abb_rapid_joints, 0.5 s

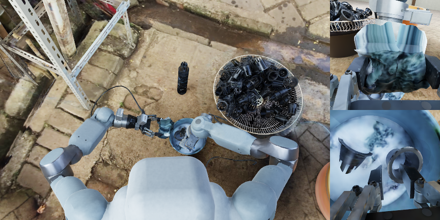R joints -20 54 -56 83 -40 5 -48, 408 -90 75, 13 23 -97, 48 84 26, 26. L joints 23 -56 41 -55 -51 -26 72, 405 0 260, -17 -97 -16, -98 16 9, 64. Camera -4 2 1545, 36 0 -93, -4 -100 -2
T_ROB_R: MoveAbsJ [-20.0,54.4,-55.8,82.7,-40.3,4.8,-47.6], vmax, fine, tool0;
T_ROB_R: g_MoveTo 26.1;
T_ROB_L: MoveAbsJ [23.3,-55.8,41.1,-55.0,-51.1,-25.5,72.3], vmax, fine, tool0;
T_ROB_L: g_MoveTo 64.4;

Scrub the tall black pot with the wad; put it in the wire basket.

T_ROB_R: MoveAbsJ [-20.8,56.6,-56.4,78.6,-41.1,5.3,-45.6], vmax, fine, tool0;
T_ROB_R: g_MoveTo 19.6;
T_ROB_L: g_MoveTo 57.4;
